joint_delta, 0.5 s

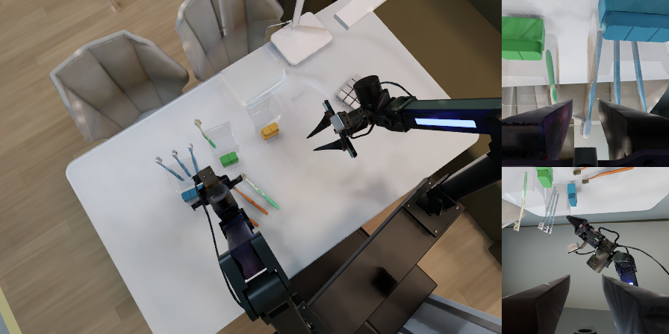R joints -4 98 42 7 -66 -51, 340 -110 289, 29 91 -30, -95 31 1, 36. L joints -13 129 53 38 -2 2, 487 169 144, 77 -12 -63, 18 98 3, 25. Camera 285 172 1032, 16 -14 -98, -67 -74 0

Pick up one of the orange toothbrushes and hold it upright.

R500500500500500500501 L471444466315469409502
